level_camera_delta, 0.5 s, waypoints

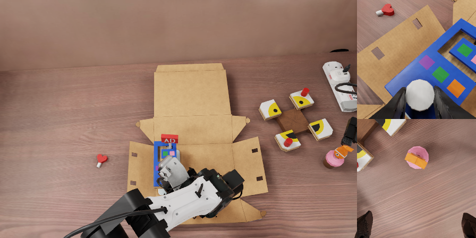R 448 684 298, 8 99 14, 90 -1 -44, 80. L -45 803 257, -58 62 53, 68 1 73, 26. Camera 898, -1 87 49, 100 1 0

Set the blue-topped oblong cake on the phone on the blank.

R500500500500500500499 L506538493497499501474
